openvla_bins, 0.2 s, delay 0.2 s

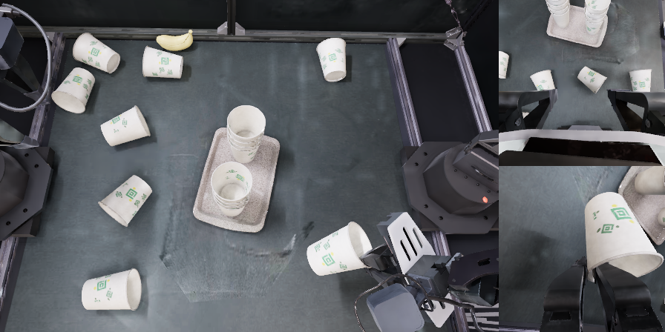R 181 151 547, -47 20 86, -46 -88 -5, 3. L -297 -64 485, 44 35 83, 4 91 -40, 63. Camera 711, 5 -40 -92

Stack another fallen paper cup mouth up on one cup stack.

112 115 122 139 138 116 0 128 128 128 128 128 128 255
